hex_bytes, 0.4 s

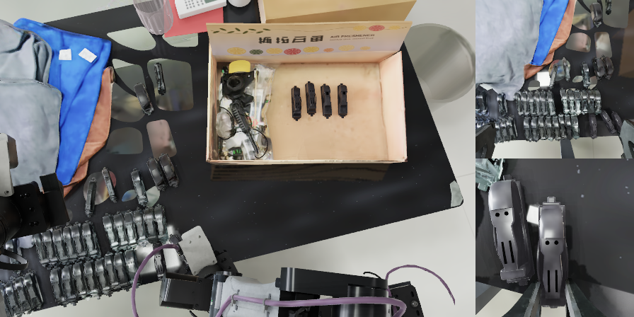R -70 983 52, -21 90 38, 87 0 49, 17. L -303 641 127, -9 88 47, 98 -1 21, 90. Camera 1005, 0 96 27, 100 0 0

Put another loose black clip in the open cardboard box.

94C85E5707ED7F5812DB0800800800800800800000
